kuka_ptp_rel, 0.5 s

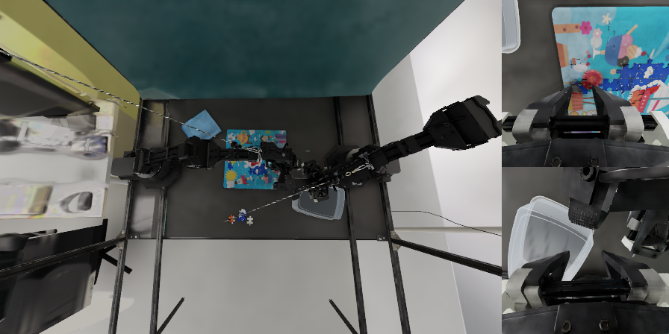R joints 22 -14 44 -1 61 6, -83 -237 104, 2 -1 -100, 96 28 1, 51. L joints -1 60 -55 1 86 92, 0 -132 24, 1 -1 -100, 4 100 -1, 33. Camera -156 -10 807, 20 2 -98, 0 -100 -2

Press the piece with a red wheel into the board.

R: GRIP(52.1)
L: PTP_REL {A1 0.34, A2 1.13, A3 -1.31, A4 -0.01, A5 0.00, A6 0.34}
L: GRIP(25.0)
